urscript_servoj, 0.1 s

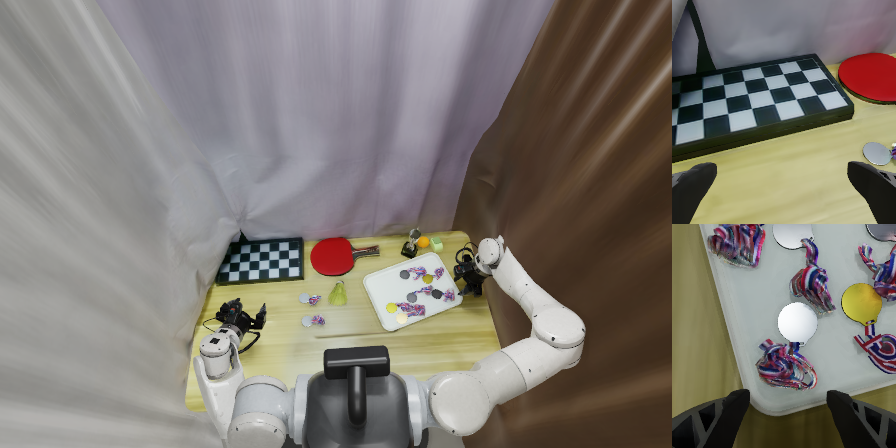R joints 13 -21 -36 -76 24 -5 66, 402 -409 93, -1 24 -97, 100 3 0, 50. L joints 116 -80 -124 -134 6 50 -51, 357 301 151, 79 -23 -57, -28 -96 0, 82. Camera -107 40 1319, 54 -2 -84, -6 -100 -1
servoj([0.2191, -0.3635, -0.6364, -1.3292, 0.4174, -0.0839, 1.1452]) # right
rq_move(100) # right
servoj([2.0222, -1.4025, -2.1617, -2.3430, 0.0984, 0.8702, -0.8953]) # left
rq_move(0) # left

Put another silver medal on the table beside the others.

servoj([0.1988, -0.3740, -0.6385, -1.3231, 0.4185, -0.0857, 1.1247]) # right
rq_move(98) # right
